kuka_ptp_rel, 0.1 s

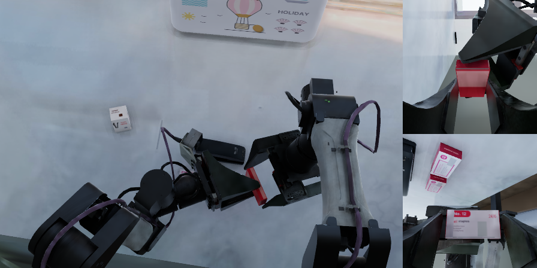R joints 5 126 112 -84 -18 63, 370 -110 114, -16 30 -94, -86 -51 -1, 80. L joints -27 124 44 81 33 -90, 361 -91 117, 50 -87 1, -1 1 100, 36. Camera 47 -45 1033, 41 7 -91, 16 -99 0

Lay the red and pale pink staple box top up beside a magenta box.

R: PTP_REL {A1 0.09, A2 -0.04, A3 -0.02, A4 0.03, A5 -0.01, A6 0.07}
R: GRIP(79.1)
L: GRIP(33.6)
